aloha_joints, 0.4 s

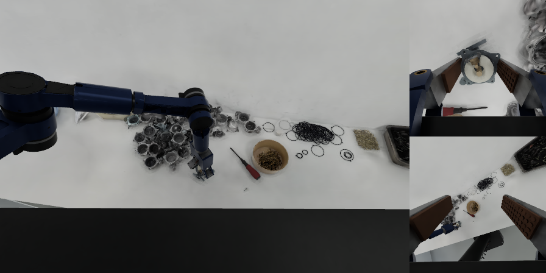R joints 98 -57 -153 -64 -145 -93, 254 -500 504, 57 7 -82, -50 -77 -41, 75. L joints 14 98 -54 98 -66 -19, 319 12 44, 0 0 -100, 83 55 0, 54. Torso joints 179. Base. Head 0 58. Camera 24 3 778, 52 0 -85, 0 -100 0
[0.252, 1.706, -0.945, 1.719, -1.157, -0.338, 0.72, 1.708, -0.996, -2.674, -1.122, -2.529, -1.629, 0.99, 0.179, 0.000, 0.000, 0.000, 0.000, 1.011]

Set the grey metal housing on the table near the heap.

[0.262, 1.715, -0.932, 1.725, -1.151, -0.332, 0.27, 1.708, -0.996, -2.674, -1.122, -2.529, -1.629, 0.99, 0.179, 0.000, 0.000, 0.000, 0.000, 1.009]
